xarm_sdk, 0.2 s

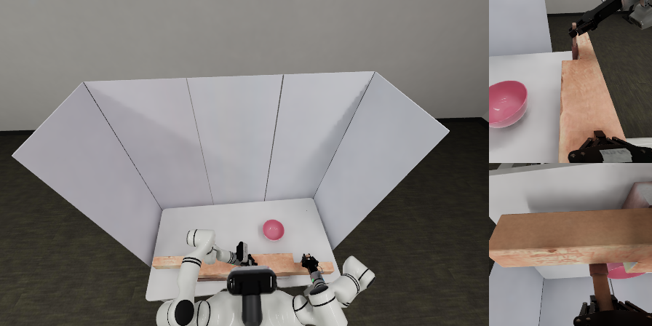R 267 -346 205, 84 -2 -54, 3 100 1, 24. L 253 -53 157, -2 -71 -70, -100 2 0, 0. Camera -77 34 1421, 66 -4 -75, -5 -100 1
right.set_servo_cartesian([267.3, -346.5, 204.6, 179.4, 57.6, 178.0])
right.set_gripper_position(315)
left.set_servo_cartesian([253.2, -53.0, 157.0, -180.0, -45.2, -91.4])
left.set_gripper_position(0)

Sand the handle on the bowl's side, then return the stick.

right.set_servo_cartesian([266.2, -363.3, 204.6, 180.2, 57.6, 178.7])
right.set_gripper_position(0)
left.set_servo_cartesian([253.2, -50.3, 155.1, -180.0, -44.7, -91.4])
